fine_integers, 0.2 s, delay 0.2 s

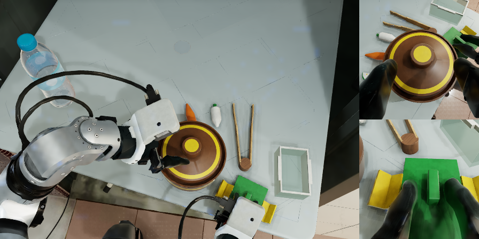R 232 -148 22, 83 -31 -47, -36 -93 0, 25. L 290 -3 167, 31 -67 -67, -91 -42 0, 59. Camera 88 -32 681, 43 5 -90, 11 -99 0
23239,-14837,2203,25036,-4607,15029,2541,29022,-271,16715,21291,-13646,9427,5904

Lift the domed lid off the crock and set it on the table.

23228,-14839,2193,25032,-4606,15039,2592,29550,-1218,15053,21294,-13624,9458,5806
